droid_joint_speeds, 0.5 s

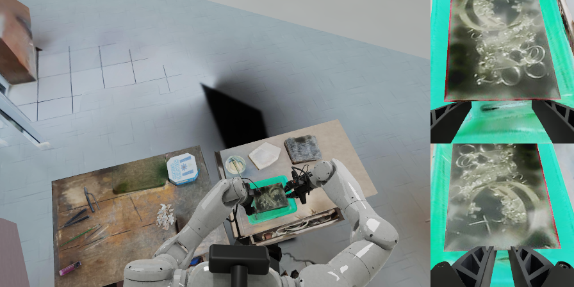R joints -32 -36 6 -62 18 -15 68, 416 -272 37, -11 49 -87, 97 22 1, 12. L joints 73 -91 -52 -86 48 50 -70, 373 -117 33, 12 -45 -88, -97 -23 -1, 79. Camera -2 55 1241, 48 1 -88, 5 -100 2

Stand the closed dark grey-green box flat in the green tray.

[-0.04, -0.07, -0.01, 0.16, -0.01, -0.10, -0.02, 0.87, 0.07, -0.02, -0.07, 0.05, 0.04, -0.10, 0.04, 0.13]
